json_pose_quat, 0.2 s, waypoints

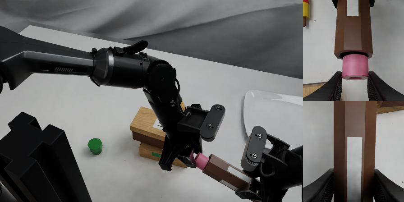R 200 -189 117, 6 46 -89, 99 -14 -1, 42. L 216 -74 135, -3 -43 -90, -99 17 -5, 29. Camera -100 -86 616, 66 23 -72, 32 -95 0
{"right": {"position": [0.200, -0.189, 0.117], "rotation": [0.160, -0.735, -0.634, -0.177], "gripper": 0.042}, "left": {"position": [0.216, -0.074, 0.135], "rotation": [0.155, 0.625, -0.748, 0.162], "gripper": 0.029}}

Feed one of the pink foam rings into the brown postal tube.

{"right": {"position": [0.201, -0.192, 0.115], "rotation": [0.152, -0.734, -0.638, -0.176], "gripper": 0.031}, "left": {"position": [0.219, -0.068, 0.137], "rotation": [0.155, 0.626, -0.745, 0.169], "gripper": 0.019}}
